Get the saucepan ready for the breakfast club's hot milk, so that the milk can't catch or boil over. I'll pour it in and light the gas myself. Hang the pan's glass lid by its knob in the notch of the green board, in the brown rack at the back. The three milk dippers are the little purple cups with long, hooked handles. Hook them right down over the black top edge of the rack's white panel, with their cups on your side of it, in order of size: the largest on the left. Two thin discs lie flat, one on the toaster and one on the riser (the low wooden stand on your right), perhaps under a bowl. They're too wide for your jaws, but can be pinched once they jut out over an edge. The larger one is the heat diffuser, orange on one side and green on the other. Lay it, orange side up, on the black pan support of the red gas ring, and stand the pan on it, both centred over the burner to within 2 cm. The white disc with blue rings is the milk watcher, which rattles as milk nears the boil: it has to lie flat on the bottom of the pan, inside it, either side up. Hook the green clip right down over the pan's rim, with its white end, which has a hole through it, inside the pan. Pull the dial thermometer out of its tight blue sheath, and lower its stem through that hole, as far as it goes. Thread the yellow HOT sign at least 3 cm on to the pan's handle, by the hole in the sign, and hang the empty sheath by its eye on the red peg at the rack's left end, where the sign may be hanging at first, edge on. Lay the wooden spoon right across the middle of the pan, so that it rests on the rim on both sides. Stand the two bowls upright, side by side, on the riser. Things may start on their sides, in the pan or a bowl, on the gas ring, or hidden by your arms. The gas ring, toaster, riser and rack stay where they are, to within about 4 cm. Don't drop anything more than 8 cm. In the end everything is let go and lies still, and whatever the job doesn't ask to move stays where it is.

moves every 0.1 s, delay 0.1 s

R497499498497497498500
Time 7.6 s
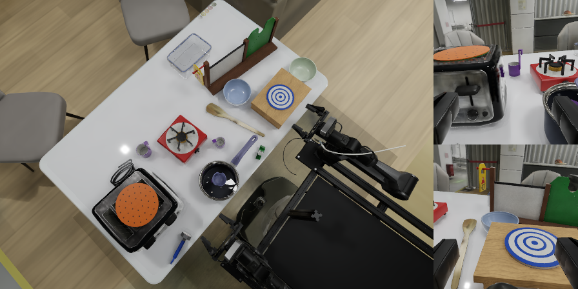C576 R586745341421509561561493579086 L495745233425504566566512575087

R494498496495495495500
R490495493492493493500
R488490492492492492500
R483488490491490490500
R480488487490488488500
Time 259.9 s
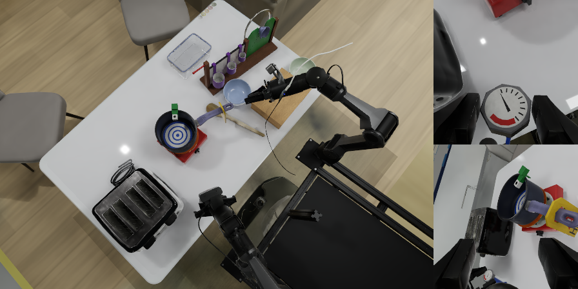C576 R528707340410541483527580554055 L493751261467582547591513540047

R500502501 L501464544532488492490
L501464544532488491490
L500464542531488490490
L499465541530487490490
L498464539530487489490
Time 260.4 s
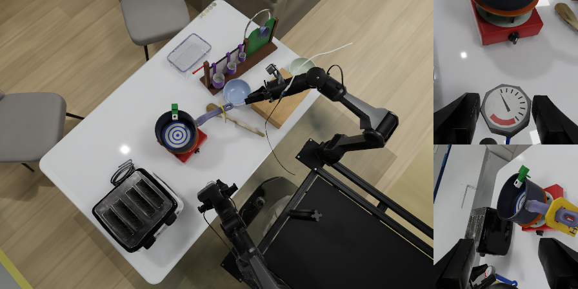C576 R528707340411541483527580554055 L496747270469573561583490554047

L498463538530487489490
L498462537530487489490
L497462536529487488490
L496462534529486487490
L495462533529486487490
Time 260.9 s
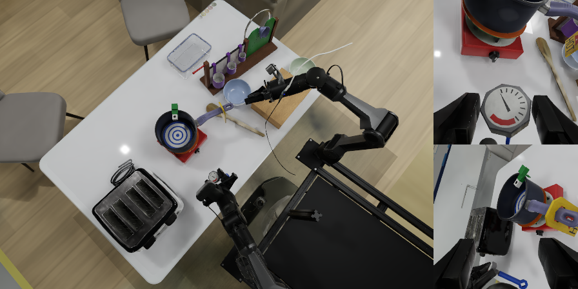C576 R528707340411542483527580554055 L498743280472563573567458562047

L494460532529486487490
L494459530529486487490
L493459529529486488490
L492458527529485487490
L490459526528485487490
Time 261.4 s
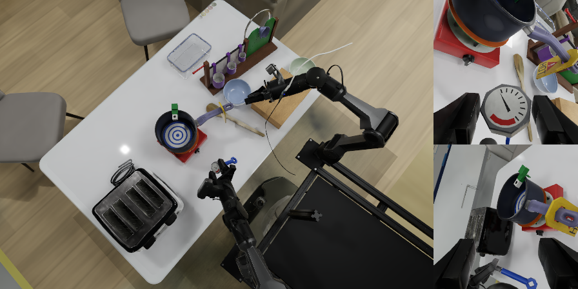C576 R528707340411541483527580554055 L500739288473553580548435559047

L489459524528485486490
L489458523528485486490
L490457522528486487490
L491456523528487488490
L492455523528487489490
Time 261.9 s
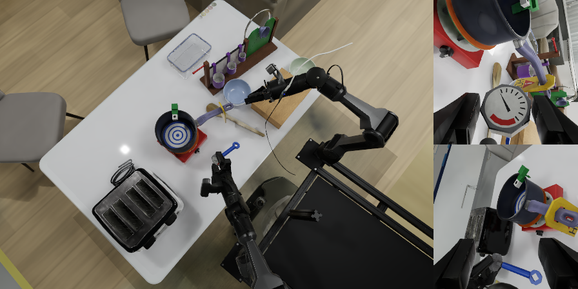C576 R528707341411541483527580554055 L501736295470544585516415549047

L491456517524490494490
L490456515523489494490
L490457514523489494490
L491457514523489494490
L489459510520491497490
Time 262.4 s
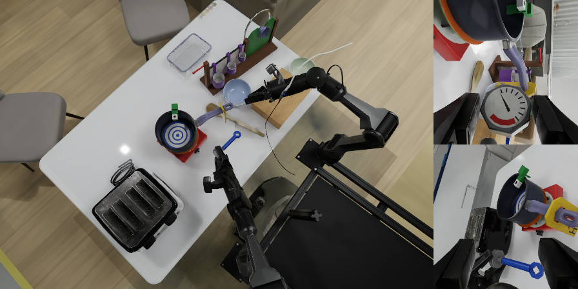C576 R528707341411541483527580554055 L502734300468537587498407538047

L489459509520491498490
L489459510520490497490
L490458512521490497490
L489458510520490497490
L489459506518491499490
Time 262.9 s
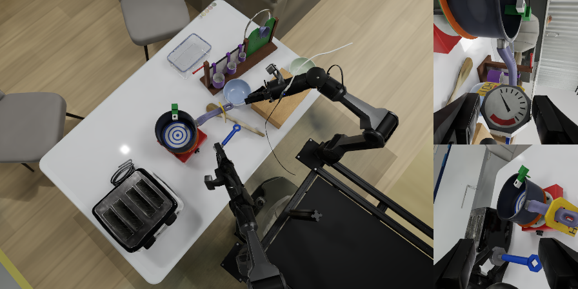C576 R528707341411541483527580554055 L502733304466532588486405529047

L489460504516492502490
L489462502514493504490
L488462502513494505490
L488463502513494506490
L488463502513494506490
